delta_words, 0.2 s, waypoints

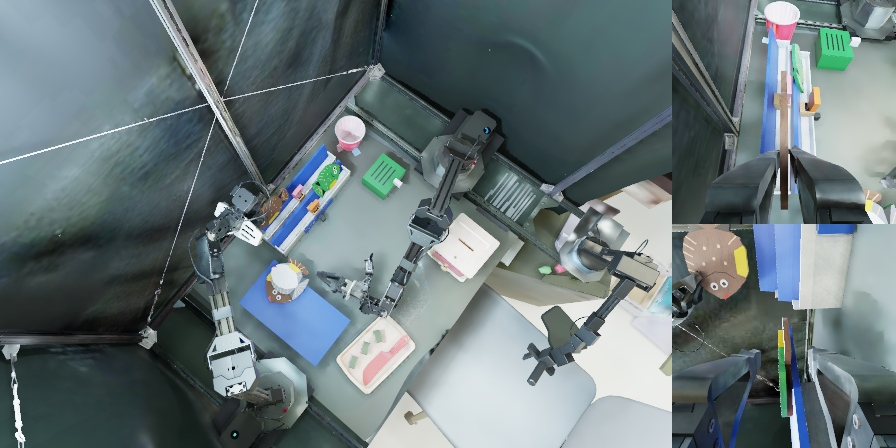R -58 1415 163, -86 4 50, 1 100 -5, 38. L -220 1265 317, 47 74 48, 79 -11 -60, 7. Camera 1511, -1 97 22, 100 1 0

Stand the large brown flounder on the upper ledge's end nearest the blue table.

R left 6 up 2 near 6 tipaway 2 tipleft 2 open 1 L down 1 tipaway 1 close 7
